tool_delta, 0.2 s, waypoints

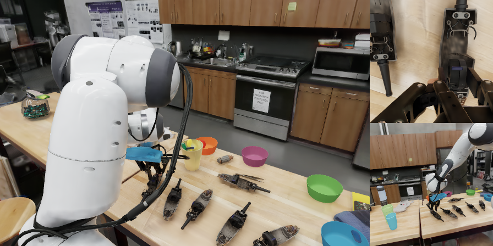R -152 627 808, 1 100 -3, -96 2 28, 34. Camera 676, -2 43 90, 100 4 0

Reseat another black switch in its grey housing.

R497504509498501500499
